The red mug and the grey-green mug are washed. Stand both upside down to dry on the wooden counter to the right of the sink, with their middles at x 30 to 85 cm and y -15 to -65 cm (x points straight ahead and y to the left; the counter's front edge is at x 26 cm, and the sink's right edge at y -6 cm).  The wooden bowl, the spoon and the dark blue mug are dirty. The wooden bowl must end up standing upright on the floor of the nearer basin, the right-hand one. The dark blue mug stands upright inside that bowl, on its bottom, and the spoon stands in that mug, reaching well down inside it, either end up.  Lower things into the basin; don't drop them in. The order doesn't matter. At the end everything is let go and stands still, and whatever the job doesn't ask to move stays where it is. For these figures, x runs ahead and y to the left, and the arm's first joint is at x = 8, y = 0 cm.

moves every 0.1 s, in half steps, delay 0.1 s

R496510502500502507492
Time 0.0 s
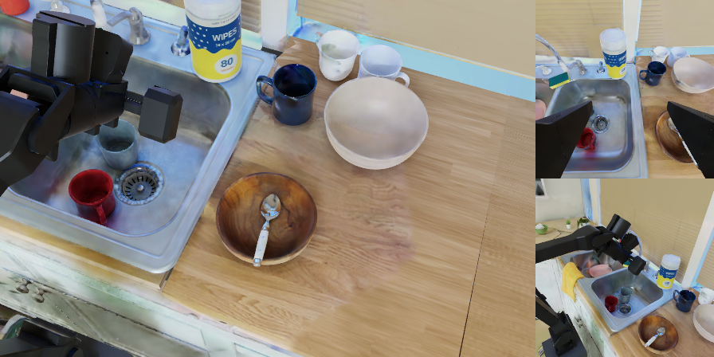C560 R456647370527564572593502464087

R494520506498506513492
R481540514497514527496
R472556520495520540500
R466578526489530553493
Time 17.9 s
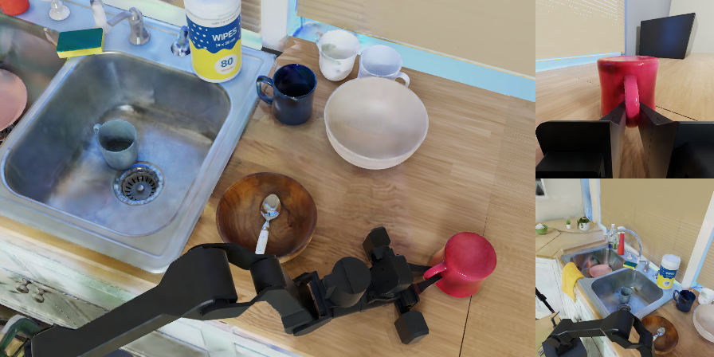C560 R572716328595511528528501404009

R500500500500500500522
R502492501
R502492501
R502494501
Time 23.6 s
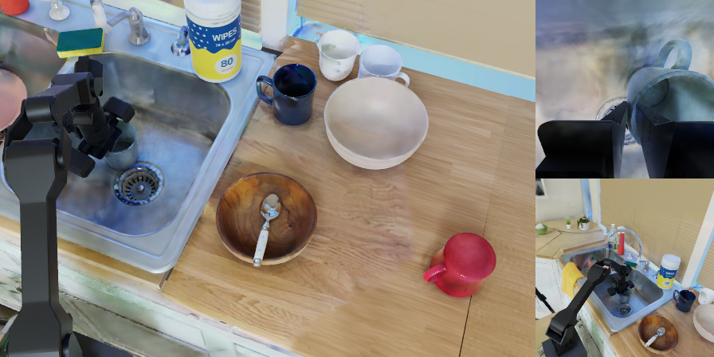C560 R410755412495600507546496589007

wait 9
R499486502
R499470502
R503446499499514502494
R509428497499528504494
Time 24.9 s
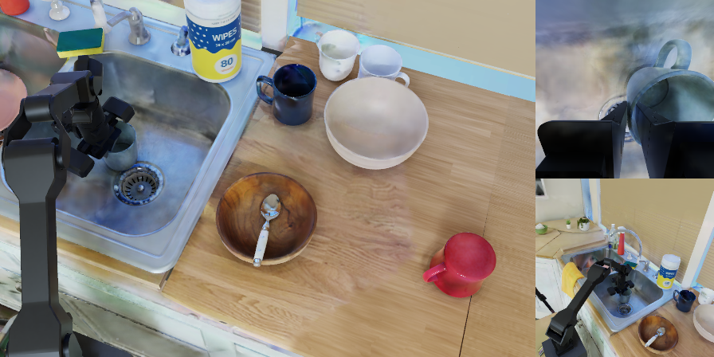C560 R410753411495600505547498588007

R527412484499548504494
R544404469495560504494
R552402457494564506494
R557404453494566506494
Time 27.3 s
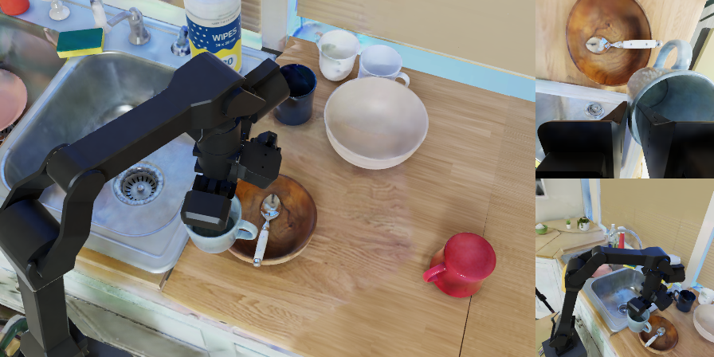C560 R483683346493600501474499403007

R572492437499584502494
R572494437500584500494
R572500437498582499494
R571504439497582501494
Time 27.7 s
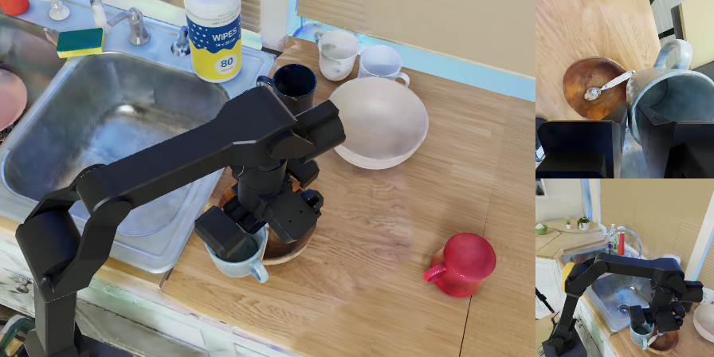C560 R498682333494600502425497434007

R572510442499582502494
R573514440500582500494
R572520442500582500494
R571522443500582500494
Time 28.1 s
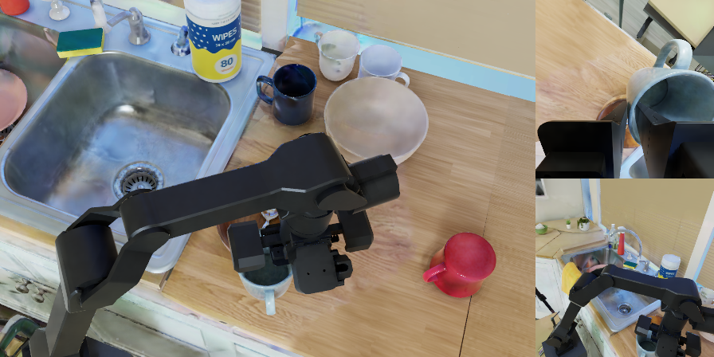C560 R512685321494600503401494485007

R572528444498582499494
R571536446500584500494
R568544451500582500494
R563550455500582500494
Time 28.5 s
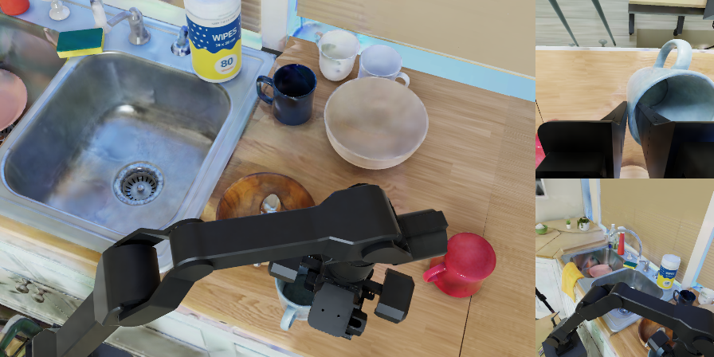C560 R525693310495600504409494542007

R551552466500576500494
R541552477500570500494
R524544489500546500494
R514536497500528500494
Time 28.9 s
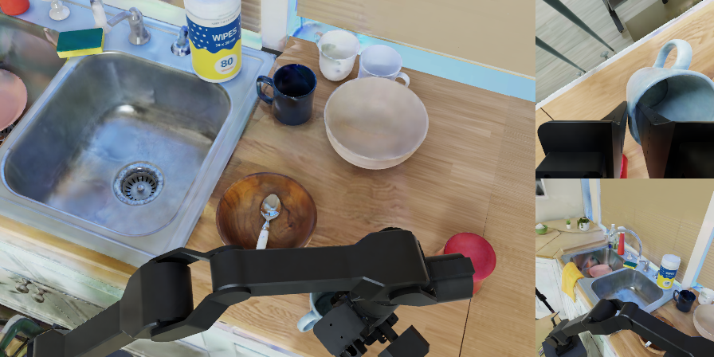C560 R534704304496600503441495580007

R506524499500510500494
R503514499
hold
hold
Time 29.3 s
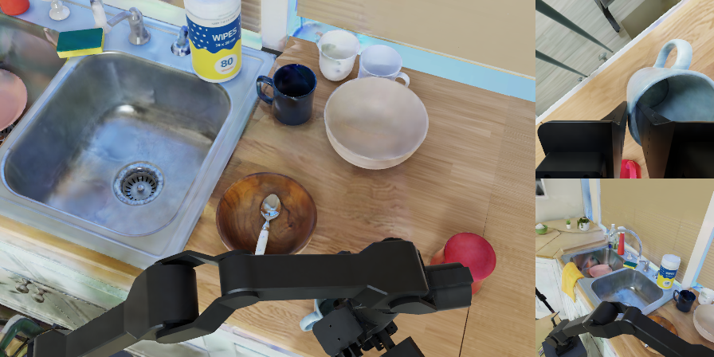C560 R535709303496600504447495585007

hold
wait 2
R500500500500500500524
R502500501500500500524
R502500501500500500521
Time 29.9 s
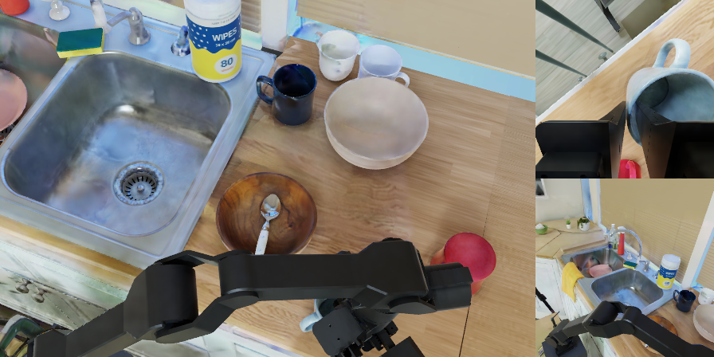C560 R535709303496600504447495585020

hold
hold
hold
hold
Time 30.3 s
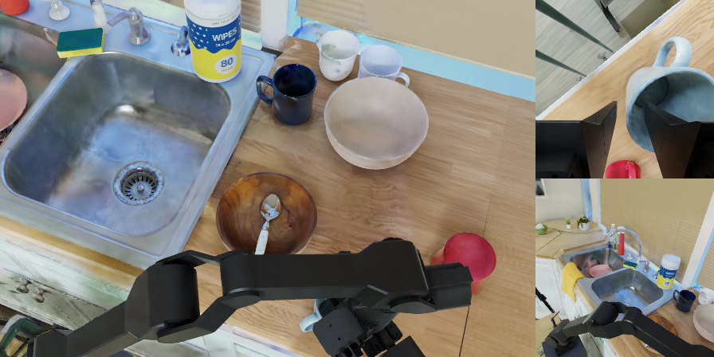C560 R535709304496600504447495585029

hold
R498486496
R498476496
R495454497504504491506
R489442498508506484506
R468458501519510467508
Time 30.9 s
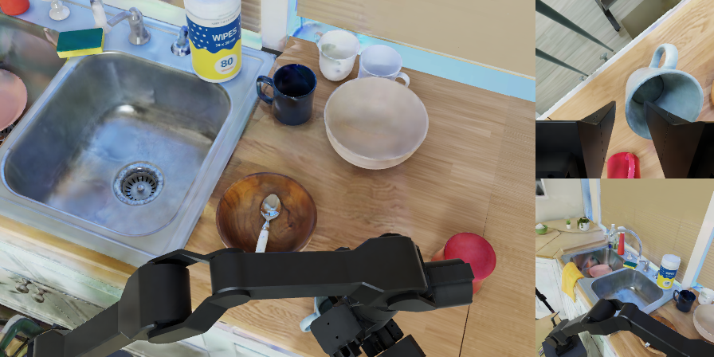C560 R534703303500600505448495585034

R467484502517508470505
R453498505522508462500
R444492509530510443505
R436496511538510427505
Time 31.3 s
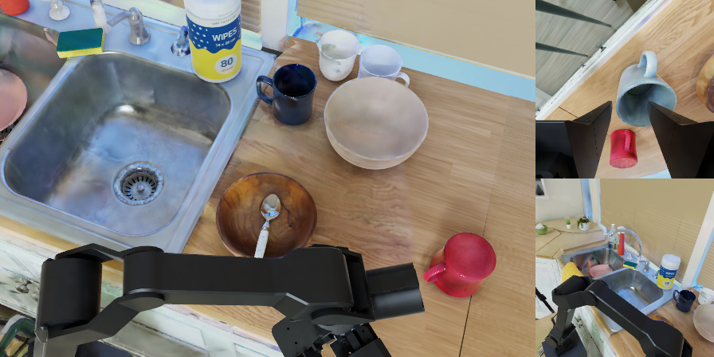C560 R526698303526595518453496588041

R437512504538508424500
R439526498537506426500
R449544490529504438500
R460548488520504448500
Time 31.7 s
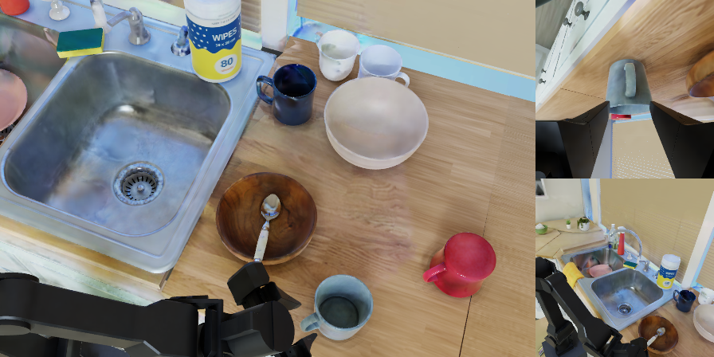C560 R514702304569563536457496590046

R481538492511502464500
R496524499507498478500
R506508502505498489500
hold
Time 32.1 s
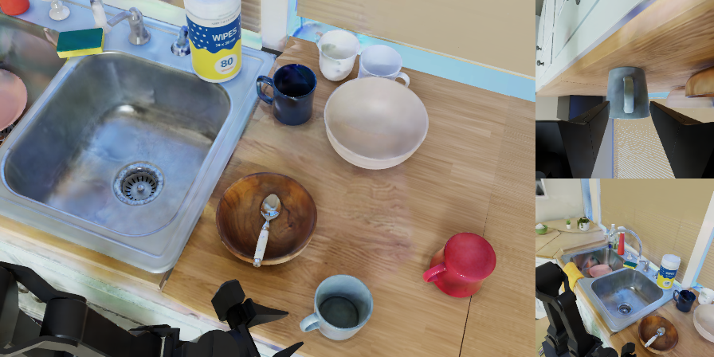C560 R511708303581543539457499590046

hold
hold
hold
R504504505500500500486
R513506509500502500486
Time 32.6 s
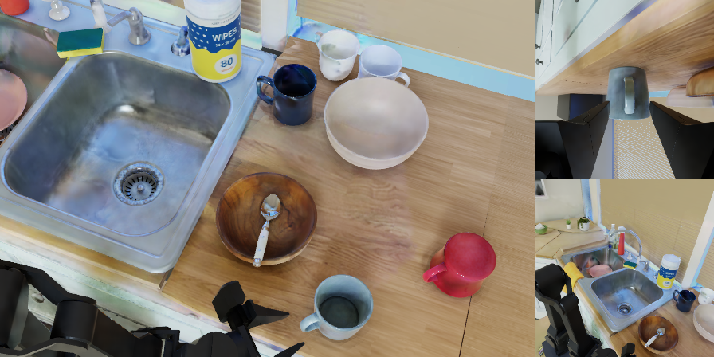C560 R511709303582542540457499590040

R529510514500502500495
R542516516500504500500
R536514514
R525510509
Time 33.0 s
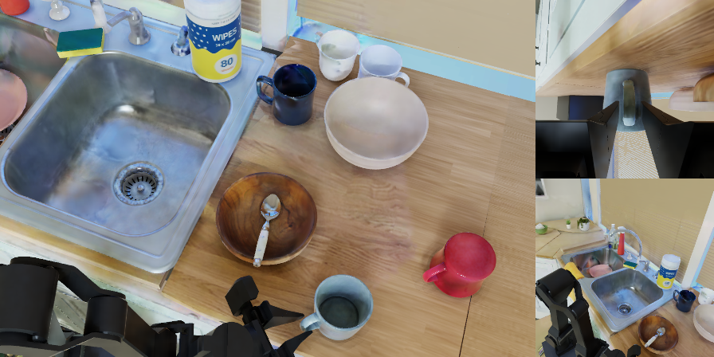C560 R517711306582542539458499591027

R512504503500502500470
R504500501500500500472
R500498500500500500487
R501500498498500499492
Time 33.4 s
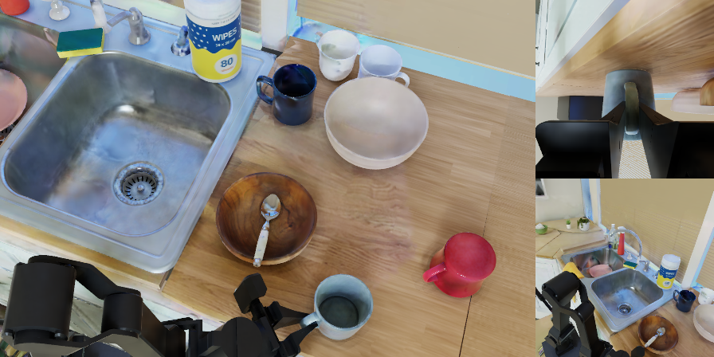C560 R519712307582543538458499591009

R500500500500500500492
R502498501501500498492
hold
hold
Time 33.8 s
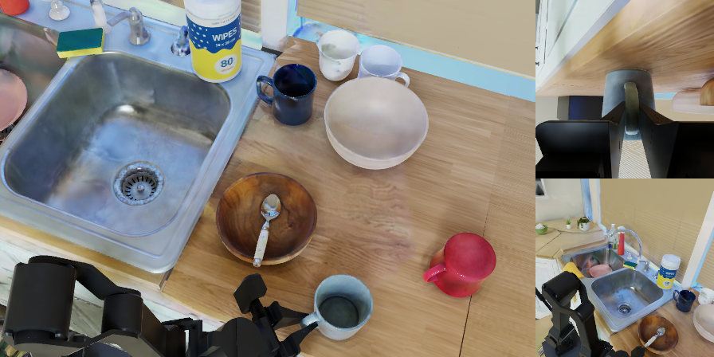C560 R519712307582542538458499591009

hold
hold
R501484498
R503468499
R513448499483496489492
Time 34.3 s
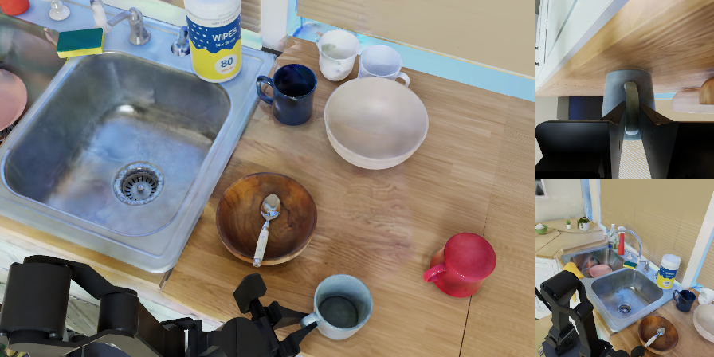C560 R519711307582543538458499591009

R524436499469490478492
R552450493445484467492
R577468488429480458492
R584480488417478455492
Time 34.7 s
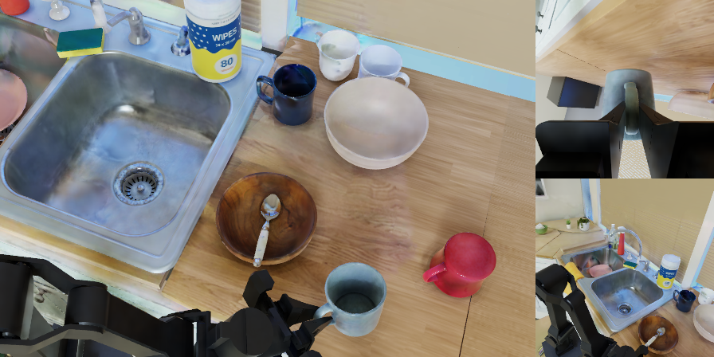C560 R526702306585540535452528583009

R583486490414480456492
R576488490413482457492
R573488488411482456492
R569488490408484459492
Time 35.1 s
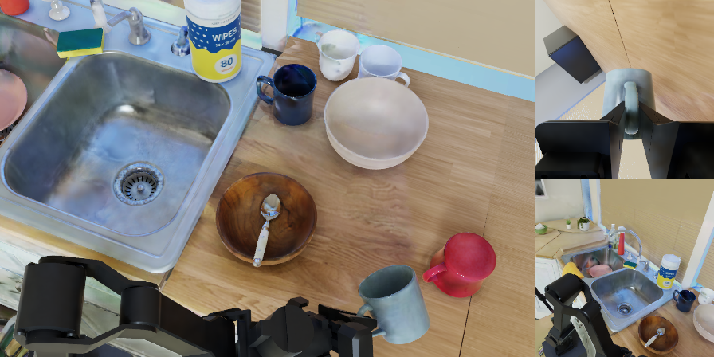C560 R542701304590533529457580541009

R566486491405484459492
R563484491403488458492
R561484490405490459492
R566484491404494461492
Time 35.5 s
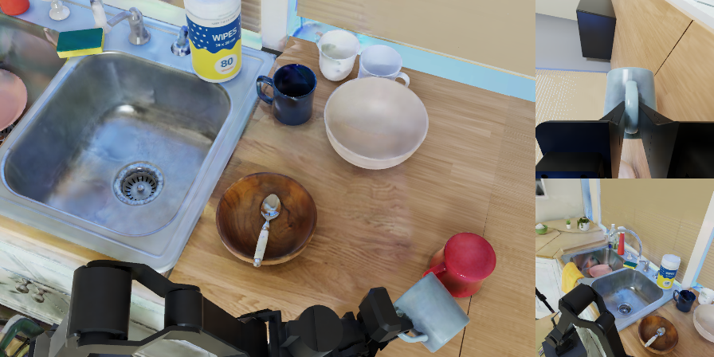C560 R555700302594524522481595476009

R569486490404496464492
R573488491406498465492
R577488488409502467492
R577496488410506470492
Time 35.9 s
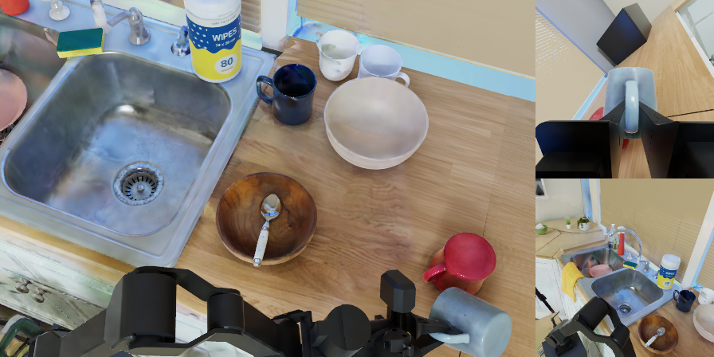C560 R569699299598514516504562422009

R574504489412508471492
R543518490426508478492
R513526492442506483492
R481536492471504497492
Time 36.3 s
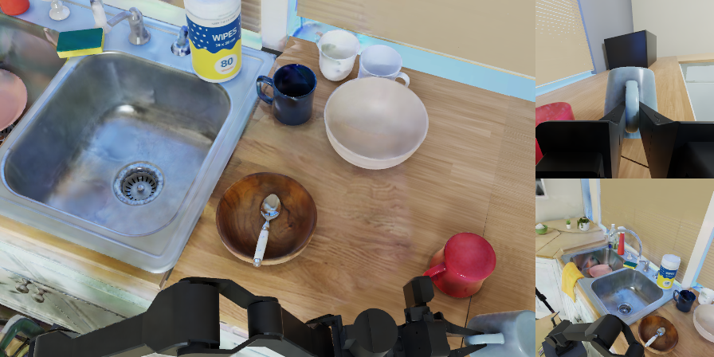C560 R580702297599504509509509401009

R464542496490502505492
R461548498501500510492
R463554498501500510492
R475554498500500512492
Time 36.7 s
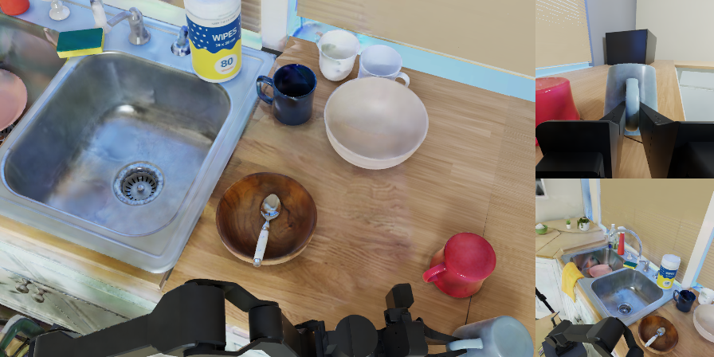C560 R574709296599506508508501400008

R483546501499500509493
R491530499498500506493
R493522500
R496514499
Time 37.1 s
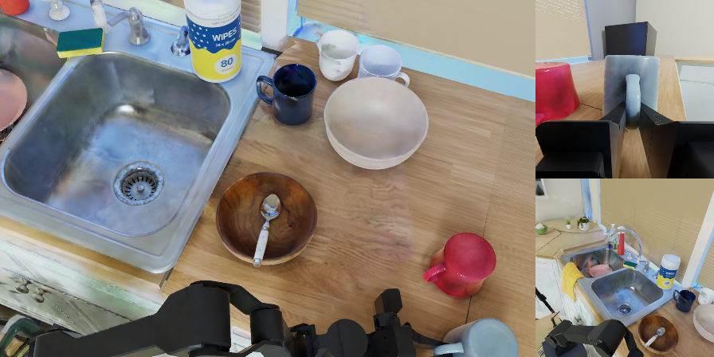C560 R571714296599509508508501400008

R496512499
R497510501
R499508502
R499506502
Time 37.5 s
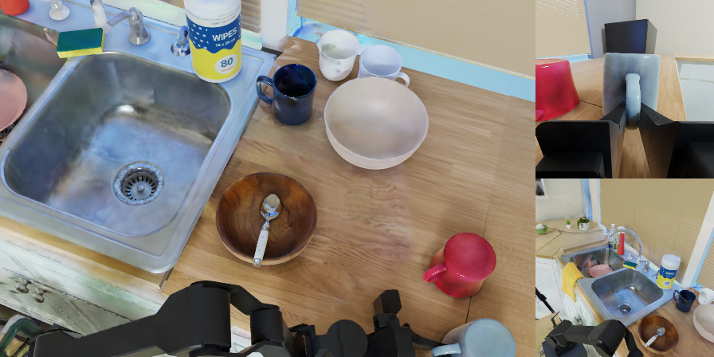C560 R571715296599510508508501400008

R499504502
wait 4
R500500500500500500525
R500500500500500500525
R501502498500500500521
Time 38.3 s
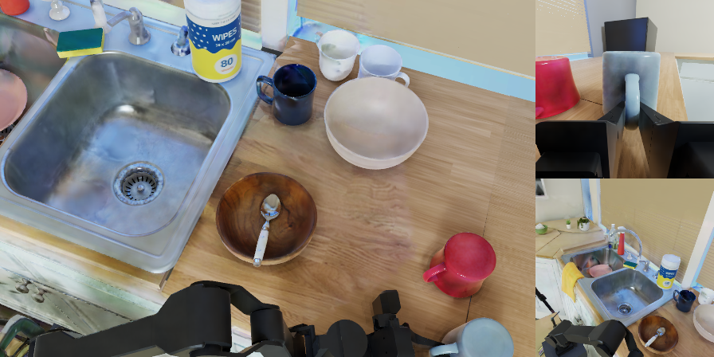C560 R570717296599512508508501400021

R501490498
R502490497
R501496498
R501498498
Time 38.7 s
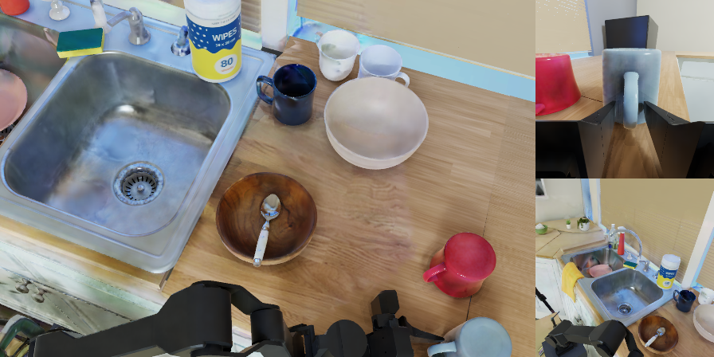C560 R570717296599512508508501400031

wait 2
R487496498
R474490500501500503500
R449472498497500508500
R431454500492498512500
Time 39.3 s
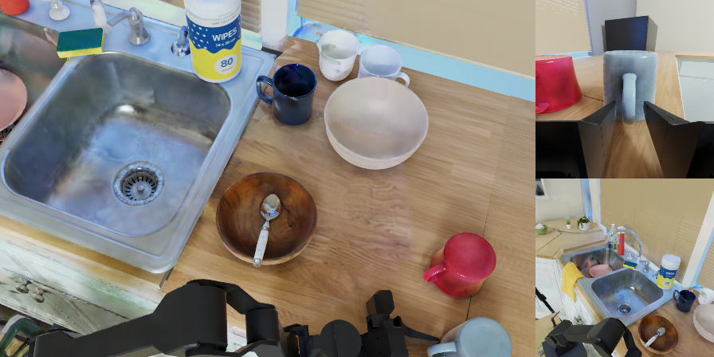C560 R567715296599513508508501400031

R423460523478488531500
R422470549465478549500
R421484563460470557506
R421492566459466555506
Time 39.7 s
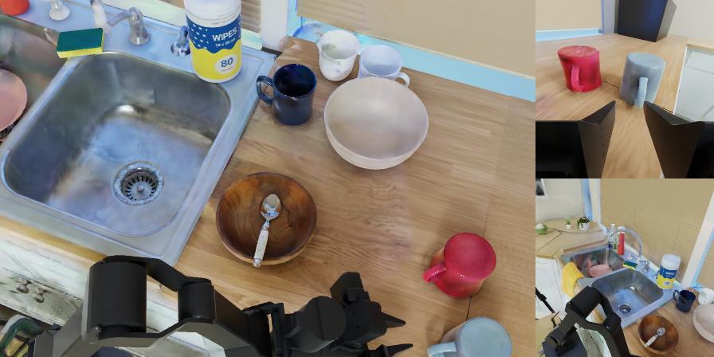C560 R552707302591538514520488403033

R418498563460460553506
R415494561462458551500
R408492557464456551500
R405488557467454547500
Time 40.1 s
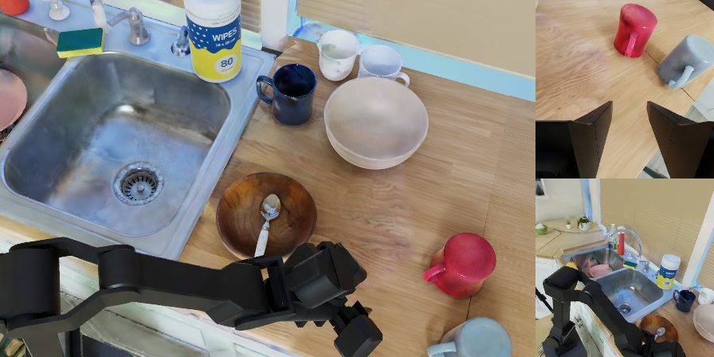C560 R535706314565573522553477418039

R402482555470450542500
R398478557474448540500
R398474557475448538500
R400474559476446537500
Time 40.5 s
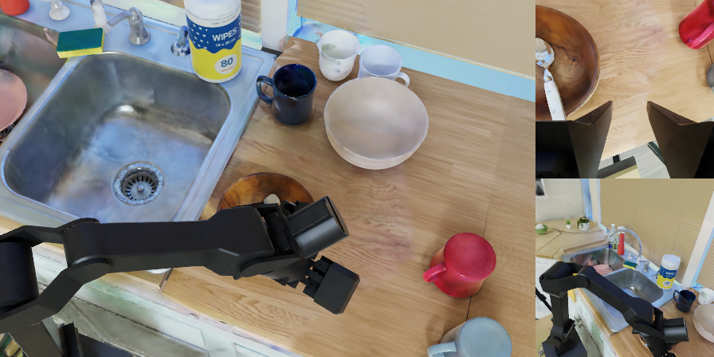C560 R515701325532592522583484446039

R414484551479452532500
R428494544482456527500
R459508526488472518500
R483514515492482512500
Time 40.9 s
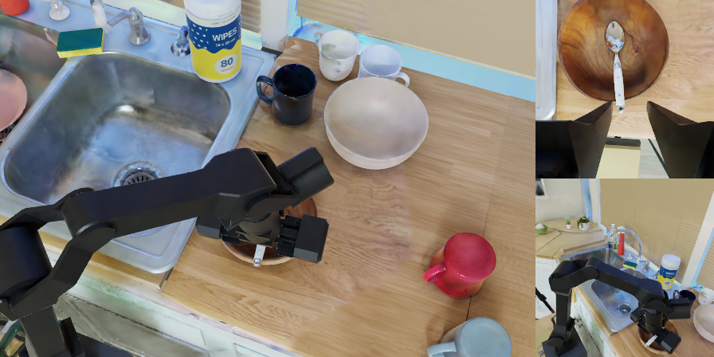C560 R499698335506599515597498477039

R495512504496494507500
R499504502
hold
hold
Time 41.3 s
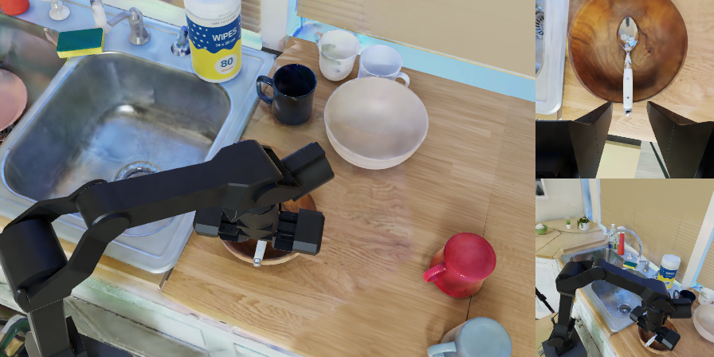C560 R497700336501599513598502482039

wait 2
R499512504500500500494
R499524504500500500494
R501548510500500500494
R502566511
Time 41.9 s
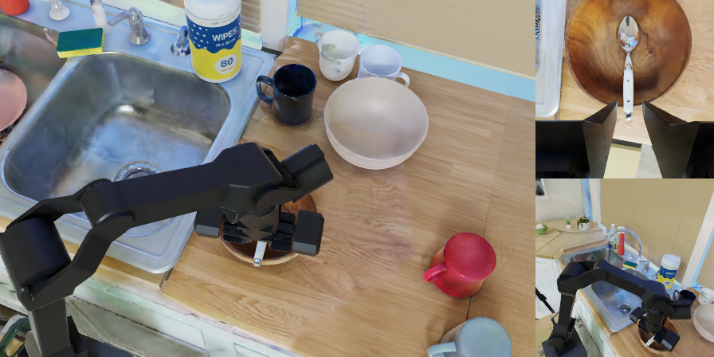C560 R497704337501599513598502482031

R502558511
R500540507
R501518503500500500470
R500508500500500500470
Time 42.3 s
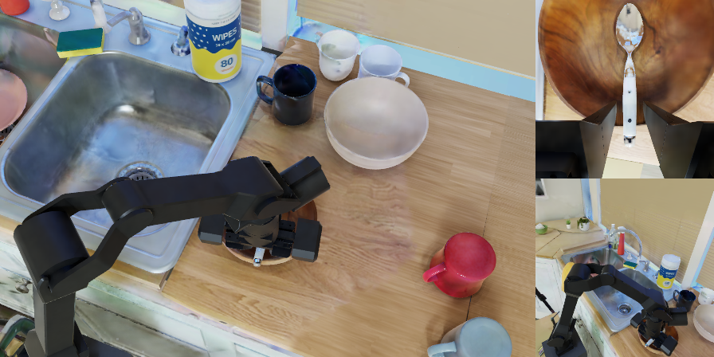C560 R498713338501599513598502482022

R498500499500500500486
R498500499500500500490
R497502501500500500490
R500502500500500500490
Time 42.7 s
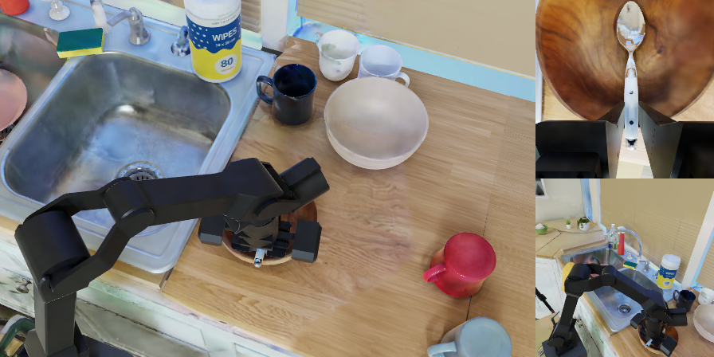C560 R498714339501599513598502482011

hold
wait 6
R498486499
R500470500
R501442506
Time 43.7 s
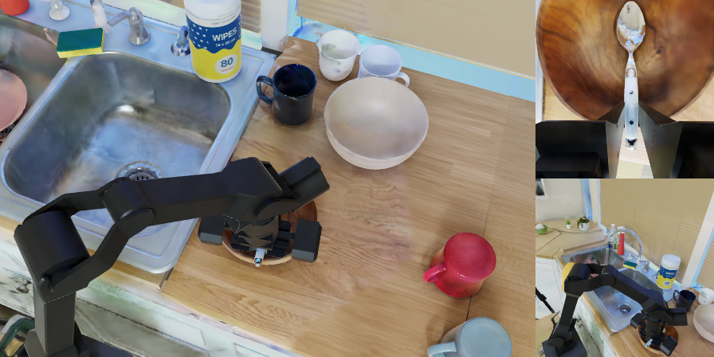C560 R497713338500599513598502481011

R497422508500498500490
R500424533502470489490
R499440552501446479490
R502452570500426467490
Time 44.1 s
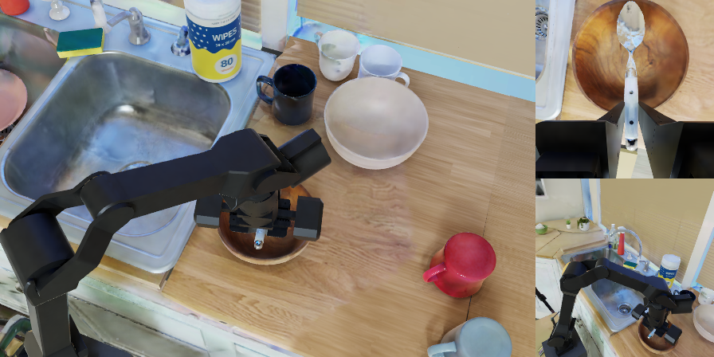C560 R498700343503599514600498493011

R504454574502420461490
R505456577501418458490
R507456576500416457490
R507454576495418453490
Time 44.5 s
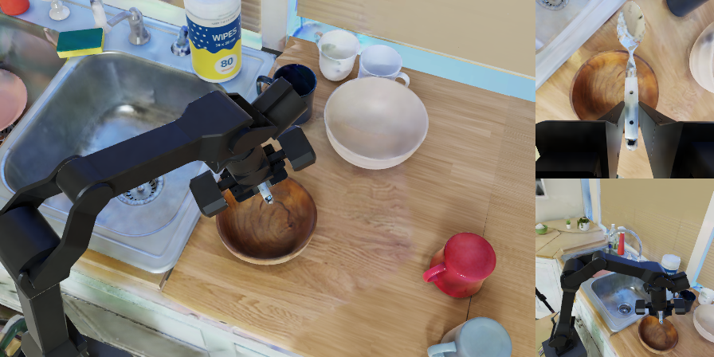C560 R498691357518596521585474547011

R508454575494420451490
R508452572493424448490
R506454571490424446490
R506448571487426444490
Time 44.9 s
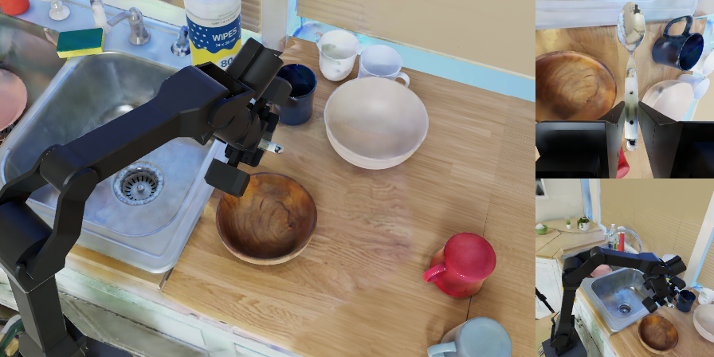C560 R500683372533589533535456583011

R505448573485430442490
R502448573485434440490
R502448573484434437490
R504448574481438435490
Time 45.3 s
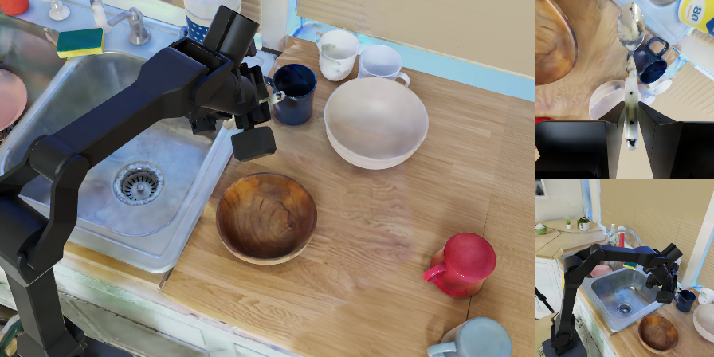C560 R501674387546576545473464589011

R503448576481444435490
R505456573482456443490
R509466566484464451490
R514482548491480473490
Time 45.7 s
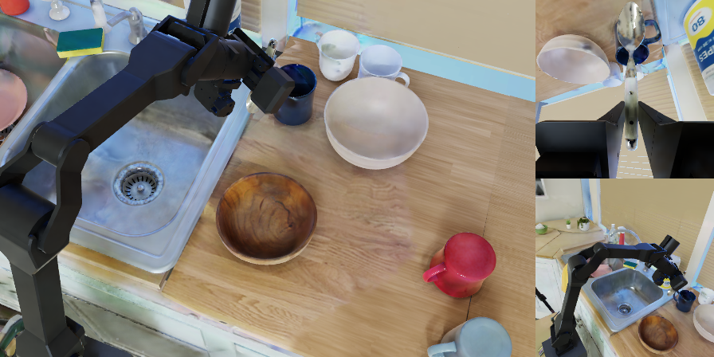C560 R502666402555562556432494573011

R516490534498494489490
R508494517
R502494504
R500496500
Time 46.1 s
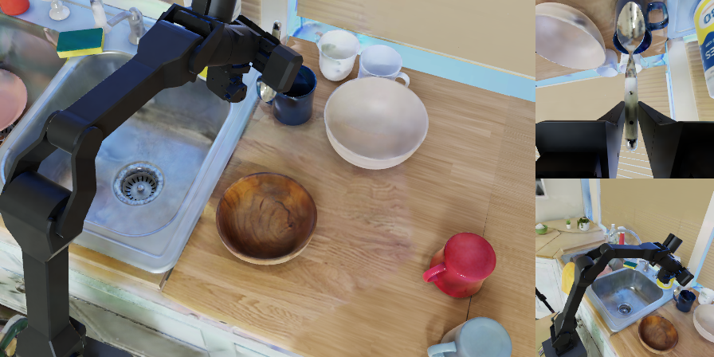C560 R504665408557559558428502569011

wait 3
R506498506504500498490
R511494512509500494490
R526494526520502487490
R535498537530502484490
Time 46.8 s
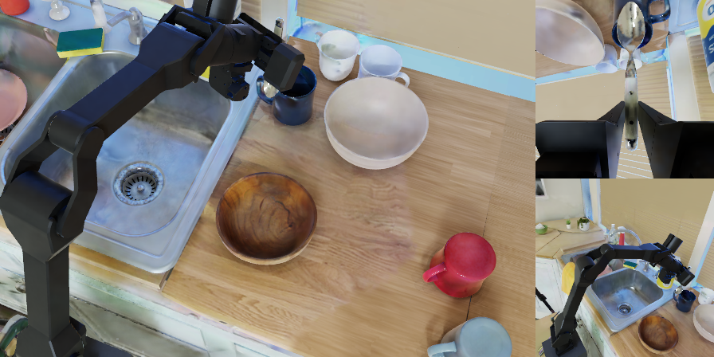C560 R506664410559554560428501569011

R544518543528502487490
R544532543523502491490
R546548532511500517490
R552558520503498540490
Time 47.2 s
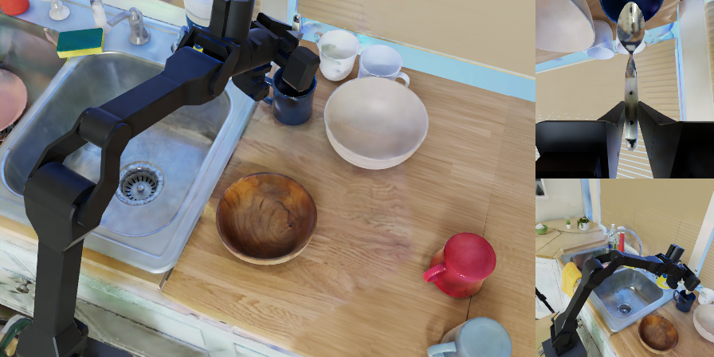C560 R515668418563539567429494570011

R544560510498496547490
R535562509498498539490
R522560507497498529490
R514552504499498521490
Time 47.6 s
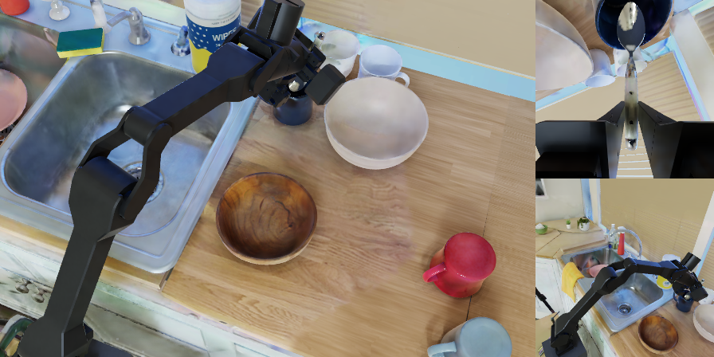C560 R522681420549556567433475570011

R506546502500498514490
R501550503500498512490
R498542503498500506490
R498530503
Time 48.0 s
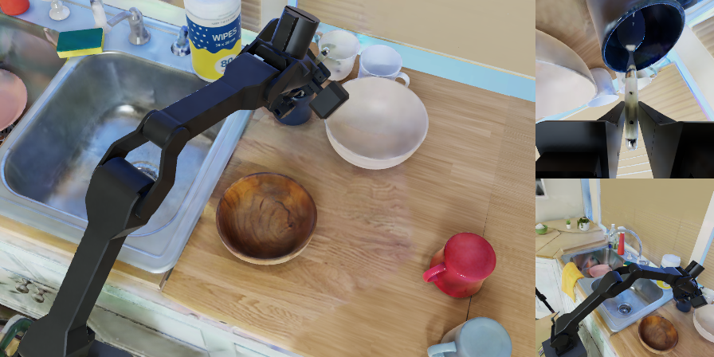C560 R524691420543561567435469570011

R499514502
R500504500
hold
hold
